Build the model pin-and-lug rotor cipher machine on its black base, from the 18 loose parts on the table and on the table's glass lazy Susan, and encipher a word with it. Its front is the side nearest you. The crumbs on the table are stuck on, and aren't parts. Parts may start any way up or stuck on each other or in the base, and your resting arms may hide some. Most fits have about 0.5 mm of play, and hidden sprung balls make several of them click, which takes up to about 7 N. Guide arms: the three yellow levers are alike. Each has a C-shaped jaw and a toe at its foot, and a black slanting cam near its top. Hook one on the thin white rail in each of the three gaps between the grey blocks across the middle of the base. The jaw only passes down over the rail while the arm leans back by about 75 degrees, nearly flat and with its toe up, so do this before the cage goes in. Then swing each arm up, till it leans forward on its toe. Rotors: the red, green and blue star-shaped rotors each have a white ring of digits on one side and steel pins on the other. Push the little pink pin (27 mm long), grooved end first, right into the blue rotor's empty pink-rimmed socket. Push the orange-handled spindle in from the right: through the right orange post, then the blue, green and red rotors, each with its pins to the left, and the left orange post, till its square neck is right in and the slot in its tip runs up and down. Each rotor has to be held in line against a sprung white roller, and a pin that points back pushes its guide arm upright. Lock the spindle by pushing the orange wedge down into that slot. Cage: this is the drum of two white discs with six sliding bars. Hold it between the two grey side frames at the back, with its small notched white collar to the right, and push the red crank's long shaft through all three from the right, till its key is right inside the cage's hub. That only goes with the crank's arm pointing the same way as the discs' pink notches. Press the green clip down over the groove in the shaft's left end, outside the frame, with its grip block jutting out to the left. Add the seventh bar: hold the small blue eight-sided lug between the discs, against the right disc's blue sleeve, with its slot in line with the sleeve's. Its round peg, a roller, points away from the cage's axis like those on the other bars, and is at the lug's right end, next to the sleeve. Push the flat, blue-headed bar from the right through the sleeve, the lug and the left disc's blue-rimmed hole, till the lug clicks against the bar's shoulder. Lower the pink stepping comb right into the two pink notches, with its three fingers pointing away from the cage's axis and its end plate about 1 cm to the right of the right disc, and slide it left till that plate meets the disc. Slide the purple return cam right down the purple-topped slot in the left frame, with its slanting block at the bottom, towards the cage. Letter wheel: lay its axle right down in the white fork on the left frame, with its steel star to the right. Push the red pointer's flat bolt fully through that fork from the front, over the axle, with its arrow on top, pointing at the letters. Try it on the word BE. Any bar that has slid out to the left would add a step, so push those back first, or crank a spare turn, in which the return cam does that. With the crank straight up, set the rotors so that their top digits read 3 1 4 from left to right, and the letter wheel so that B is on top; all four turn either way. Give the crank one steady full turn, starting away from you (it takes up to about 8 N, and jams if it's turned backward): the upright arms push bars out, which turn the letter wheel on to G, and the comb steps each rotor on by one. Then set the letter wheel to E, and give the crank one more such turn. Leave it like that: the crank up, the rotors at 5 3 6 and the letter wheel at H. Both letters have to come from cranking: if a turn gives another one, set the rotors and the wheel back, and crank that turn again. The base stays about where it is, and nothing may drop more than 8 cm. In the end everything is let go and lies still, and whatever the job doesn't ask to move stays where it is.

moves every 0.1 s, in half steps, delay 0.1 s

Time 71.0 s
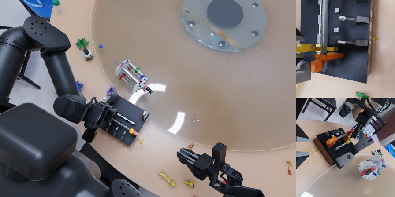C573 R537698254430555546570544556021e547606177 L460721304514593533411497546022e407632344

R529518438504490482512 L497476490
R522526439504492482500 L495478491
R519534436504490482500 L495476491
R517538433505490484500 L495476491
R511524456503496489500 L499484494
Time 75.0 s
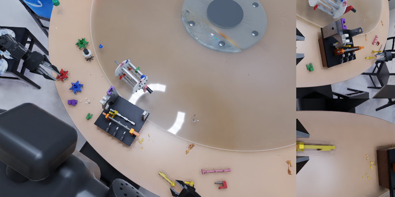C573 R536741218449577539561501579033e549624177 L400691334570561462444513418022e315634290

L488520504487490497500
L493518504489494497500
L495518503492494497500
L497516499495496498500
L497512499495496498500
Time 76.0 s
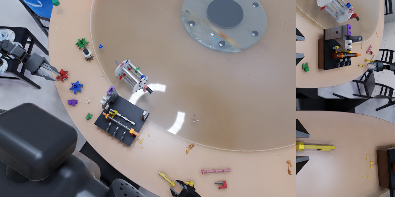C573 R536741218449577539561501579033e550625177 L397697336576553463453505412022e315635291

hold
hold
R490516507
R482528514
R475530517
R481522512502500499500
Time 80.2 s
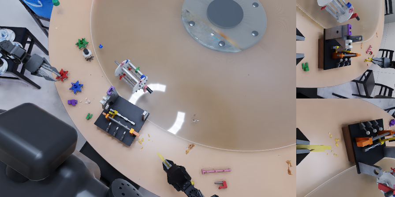C573 R523719249457572554576496565008e546608174 L397698335576553462453505412022e315635291

R474432588508512503492
R474434588507512501492
R474434590509512500492
R473436591509510500492
R474446581509508500492
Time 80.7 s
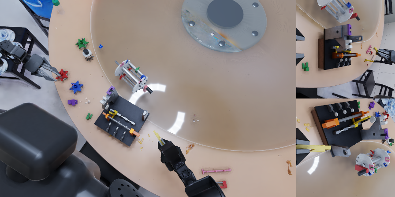C573 R517703270464569563583494555008e545606175 L397698335576553462453505412022e315635291

R477452573509508500492
R481458564507508501492
R479460565507508501492
R480462566507510501492
R480464562507508501492
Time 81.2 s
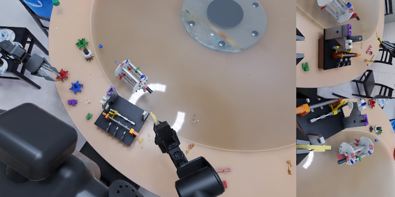C573 R513694287469565569588492547008e548612177 L397698335576553462453505412022e315635291

R487474540504504500492
R489482535504504500492
R491486534504506500492
R488486533
R491488527503504501492
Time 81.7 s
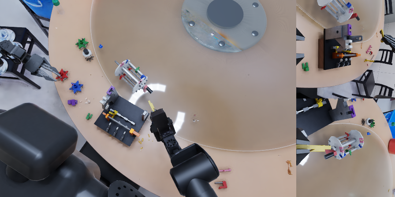C573 R510690296472563572590491543008e552621181 L397698335576553462453505412022e315635291

R494490523
R496492518
R499494516503502501492
R500494513
R497496513502502499492
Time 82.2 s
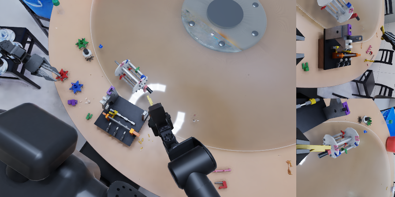C573 R508688300473562573591491541008e554626184 L397698335576553462453505412022e315635291

R498494514502504499492
R497494513
R499496507
R500498504
hold
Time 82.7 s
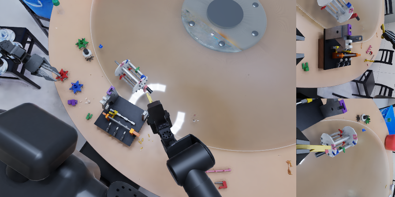C573 R508688302474562574592491539008e554628186 L397698335576553462453505412022e315635292

hold
hold
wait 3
L529488499504510503522
L555476497508518507522
L560470498510520506515
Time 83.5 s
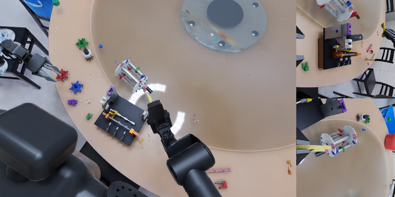C573 R508688302475562574592491539008e554628186 L402696335572556459447505415040e316635295

L559474496508516503500
L566476493506514503500
L570476491506514503500
L570478491508514503500
L570480491506514503500
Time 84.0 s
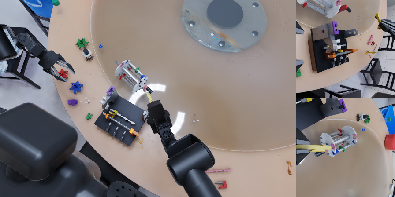C573 R508688302475562574592491539008e554628186 L418691334565561454437508422043e321633306

L570480491505512502500
L570480491505512502500
L570482488506512503500
L570482488506512503500
L569482489505512502500
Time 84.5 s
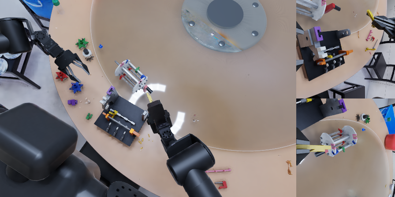C573 R508688302475562574592491539008e554628186 L438686331557565450429509430043e332629322

L570484491505510502500
L570484491504510503500
L569484489504510503500
L570486491506510503500
L570486491506510503500e570468545
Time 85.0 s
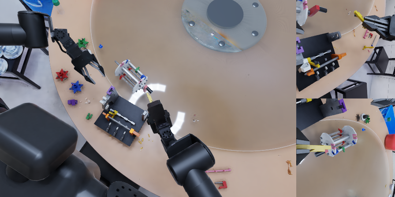C573 R508688302475562574592491539008e554628186 L455683328551568448423509437043e347624335

L571486490505510502500e576466542
L570490491506510503500
L567490490506510503500
L569488489505512502500
L570488488505512502500
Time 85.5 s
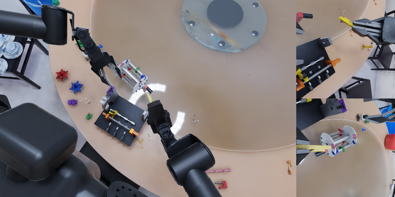C573 R508688302475562574592491539008e554628186 L471680325545572447418510444043e365619343

L570492486505510504500
L570492486505512504500
L569494485506512503500
L564494485506512503500
L540496490504508503500
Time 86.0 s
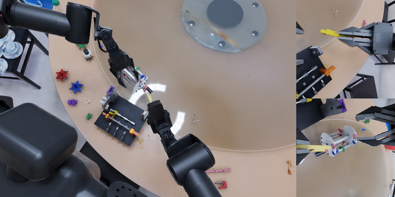C573 R508688302475562574592491539008e554628186 L489679321536576446412509454043e385616346

L532500492501506502500
L532502492501506502500
L532500488503506501500
L525500492503504501500
L520502494501504502500
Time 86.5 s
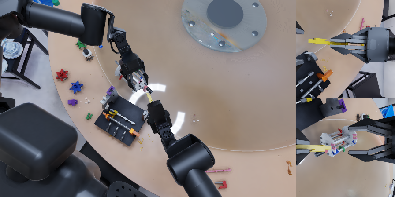C573 R508688302475562574592491539008e554628186 L496679319534577446410509457043e394615346

L516502496501504502500
L514500497
L512498496503504501500
L510500497
L512500496
